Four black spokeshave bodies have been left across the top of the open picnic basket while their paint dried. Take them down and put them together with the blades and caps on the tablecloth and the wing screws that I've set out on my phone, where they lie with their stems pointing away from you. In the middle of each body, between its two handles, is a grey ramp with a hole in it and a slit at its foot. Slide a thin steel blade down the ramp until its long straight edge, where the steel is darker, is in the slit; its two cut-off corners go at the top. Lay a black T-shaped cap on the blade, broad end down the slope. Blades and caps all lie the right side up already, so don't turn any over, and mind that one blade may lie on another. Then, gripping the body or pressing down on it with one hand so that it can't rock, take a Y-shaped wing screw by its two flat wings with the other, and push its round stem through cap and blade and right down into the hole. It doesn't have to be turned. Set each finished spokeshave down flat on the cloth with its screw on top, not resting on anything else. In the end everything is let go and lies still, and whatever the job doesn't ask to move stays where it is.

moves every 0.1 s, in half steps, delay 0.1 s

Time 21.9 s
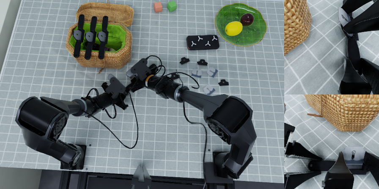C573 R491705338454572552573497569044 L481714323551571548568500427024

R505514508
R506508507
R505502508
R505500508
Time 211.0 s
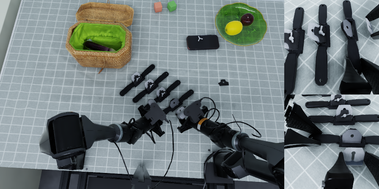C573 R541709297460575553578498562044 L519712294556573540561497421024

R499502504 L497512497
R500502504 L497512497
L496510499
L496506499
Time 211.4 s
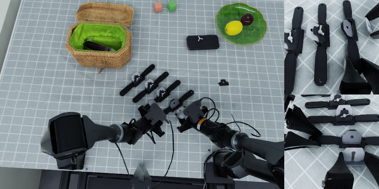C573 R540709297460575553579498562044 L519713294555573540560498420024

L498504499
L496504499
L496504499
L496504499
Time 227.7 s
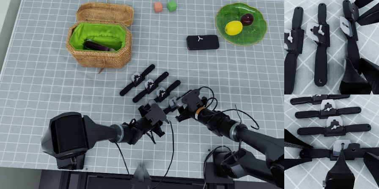C573 R540706306465577553581497558043 L519713294555573540560498420024

R486520497
R488520498
R489518500
R489518500
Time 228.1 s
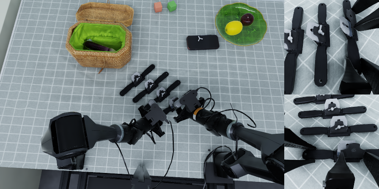C573 R538708306463577552580499559043 L519713294555573540560498420024

R490518503499496502500
R493512502
R493506502
R495502502
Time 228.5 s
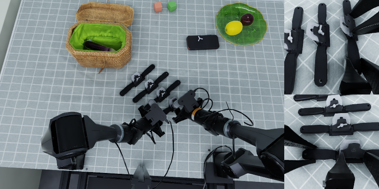C573 R537710306462578550580499561043 L519713294555573540560498420024

R497502503
R497502503
R497502503
R497502501
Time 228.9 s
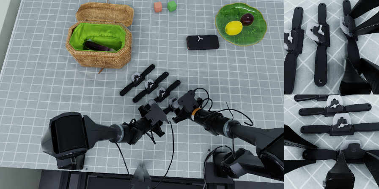C573 R537710306462577550579499561043 L519713294555573540560498420024

hold
hold
hold
hold
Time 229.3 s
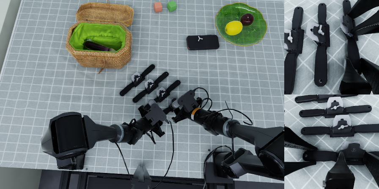C573 R536710306461577551579500561043 L519713294555573540560498420024

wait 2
R501504496
R500506494
R500508494
R500508496
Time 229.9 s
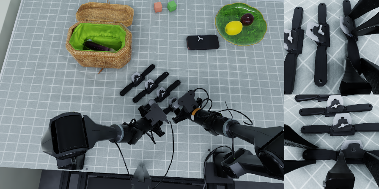C573 R536711306461577551579500561043 L519713294555573540560498420024

R499504497
hold
hold
hold
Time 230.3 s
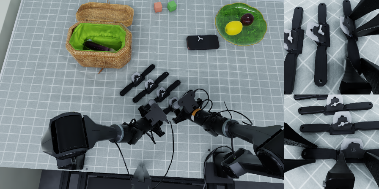C573 R537711306461577551579500561043 L519713294555573540560498420024

R498500499500500500514
R498500499500500500509
hold
hold
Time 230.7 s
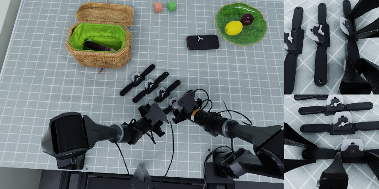C573 R536711306461577551579500561052 L519713294555573540560498420024

hold
hold
R511478487507500505500
R521456474513500510500
R530456505513508510500
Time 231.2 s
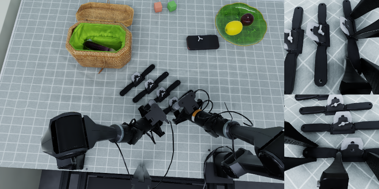C573 R537710304461576552579500561052 L519713294555573540560498420024

R529466546512516509500
R531474574510520508500
R517478560509514505500
R518484565509512505500
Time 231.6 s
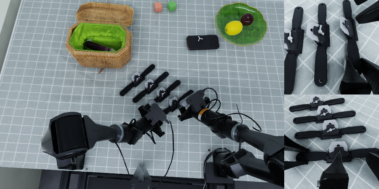C573 R542705309462571559584500554052 L519713294555573540560498420024

R523490573507512505500
R529488586507516505500
R518488563505510504500
R518490563507508503500
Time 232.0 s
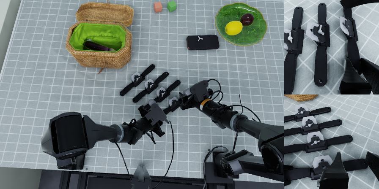C573 R546705320466569564588500547052 L519713294555573540560498420024

R524492571507508503500
R529490586509510505500
R520488564507508505500
R518488563507506505500
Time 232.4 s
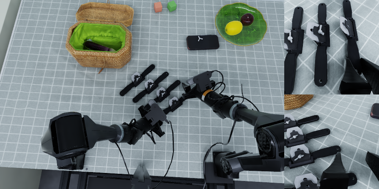C573 R550705331468567567591501542052 L519713294555573540560498420024

R524490570509506504500
R529488584511506504500
R521488562509504504500
R520488564509502504500
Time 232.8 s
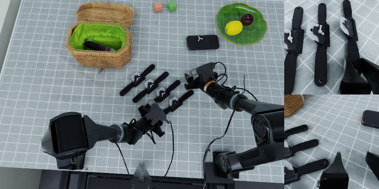C573 R554704342470564571592501539052 L519713294555573540560498420024

R526488572509502504500
R531488585512504502500
R524488561509502504500
R524488561512500502500
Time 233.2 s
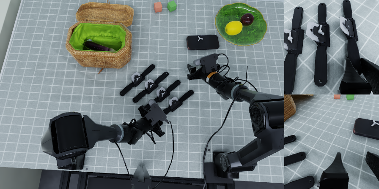C573 R558704353470560574593501537052 L519713294555573540560498420024

R526488570512500502500
R531486585514500503500
R524486561510500502500
R524486561512500502500
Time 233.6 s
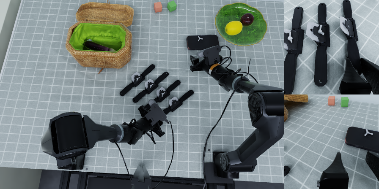C573 R562704363470556577593500536052 L519713294555573540560498420024

R526488566513498501500
R528488573514498501500
R525488557511498500500
R521492547508498501500
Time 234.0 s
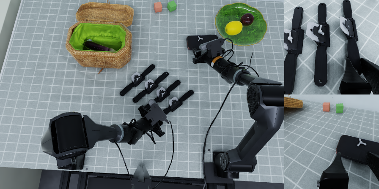C573 R565704373469551580593499537052 L519713294555573540560498420024

R518496541508498501500
R515496538508498501500
R515496534506498500500
R513494528
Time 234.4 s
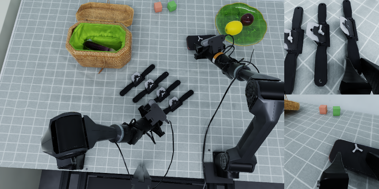C573 R567706379468549581593499538052 L519713294555573540560498420024

R512492524
R513492522506500500500
R513492522506500500500
R515492523
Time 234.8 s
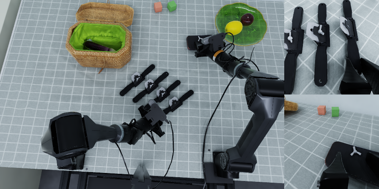C573 R568706382467548581592499538052 L519713294555573540560498420024

R512490520
R509488514
R507488509
R508488507
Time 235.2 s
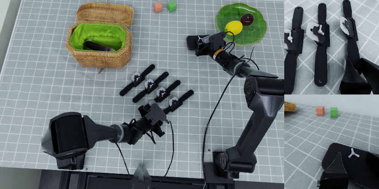C573 R569707384467547582592498538052 L519713294555573540560498420024

R508488507
R506490507
R503492503
R502494501
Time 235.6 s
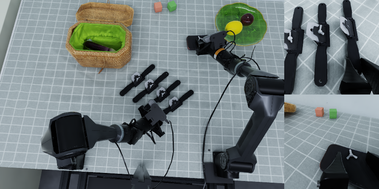C573 R570706385467546582592498538052 L519713294555573540560498420024

R500496500
hold
R500496500
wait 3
R497512507500502500480
R497526514500504500480
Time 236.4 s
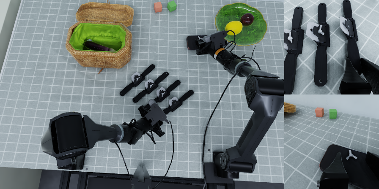C573 R570706385467546582592498538047 L519713294555573540560498420024

R498526512498504499490
R498532506
R496534499
R496528499
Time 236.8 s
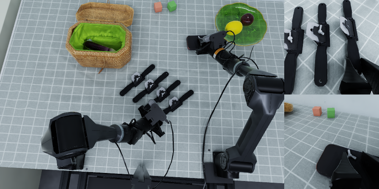C573 R570708387469546583593497537032 L519713294555573540560498420024

R494522498
R494514498
R494512498
R494512498
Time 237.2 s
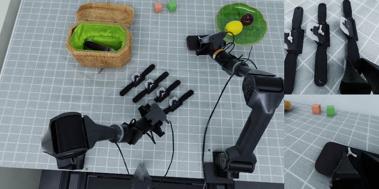C573 R571710387469546583593497536032 L519713294555573540560498420024

R494512498
R494512498499500502484
R496510499500500500484
R499510497498500499492
R500508496498500499494
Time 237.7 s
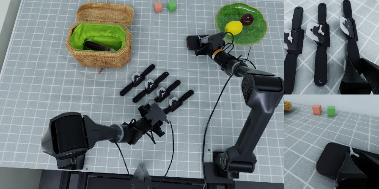C573 R570710387469545584593497536023 L519713294555573540560498420024

R501508496497500501494
R501508496498500499494
R501498498498500499504
R501486498
R505478493
R508472486498502499500
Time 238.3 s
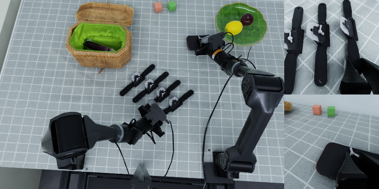C573 R570710387469546583593498536023 L519713294555573540560498420024

R509472488
R508474495
R506478500
R504482501
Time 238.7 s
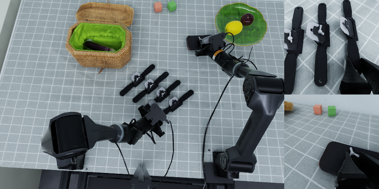C573 R570709385469547583593499536023 L519713294555573540560498420024

R504482501
R504482501
R504484501
R504490501
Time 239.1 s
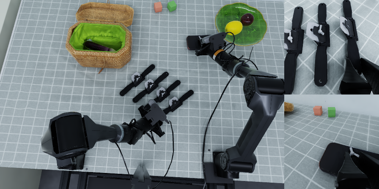C573 R570707385469546583593498536023 L519713294555573540560498420024

R502496501
hold
hold
R488478465493506491500
R473456432485510483500
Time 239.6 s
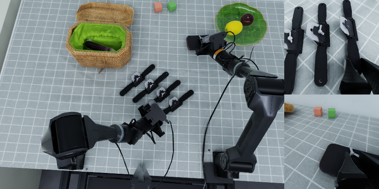C573 R570707384470547583593497536023 L519713294555573540560498420024

R464462415481510482500
R457478417481506484500
R461496418478504485500
R476504446485504490500
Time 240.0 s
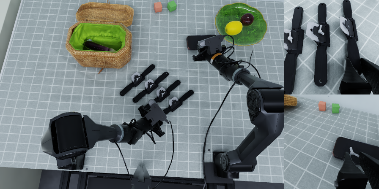C573 R565700371478558579594491532023 L519713294555573540560498420024

R476506446485502490500
R473506438483500489500
R470508422479500488500
R474506445486500492500
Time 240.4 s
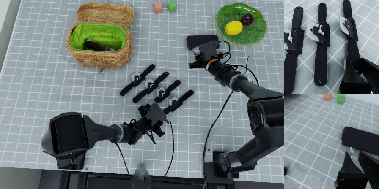C573 R561700361483566573594488532023 L519713294555573540560498420024

R475508443483498493500
R471508435481498493500
R468508421478498491500
R475508443484496492500
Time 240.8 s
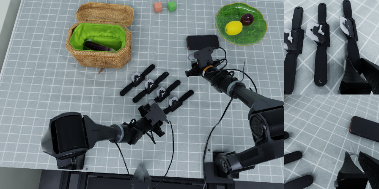C573 R557700350486573566593487534023 L519713294555573540560498420024

R475508443484494492500
R472506433481494493500
R467508419477492493500
R473508442482494495500
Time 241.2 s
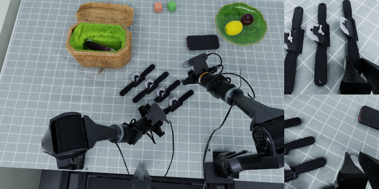C573 R553701340488580559591485538023 L519713294555573540560498420024

R474508440482492495500
R470508433479492494500
R465508418474490494500
R474508439481492495500
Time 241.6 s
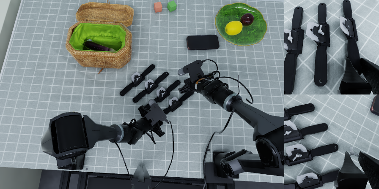C573 R549701329489586550589486544023 L519713294555573540560498420024

R475508437480490496500
R472508429478488496500
R467508419474486496500
R476508441480490496500
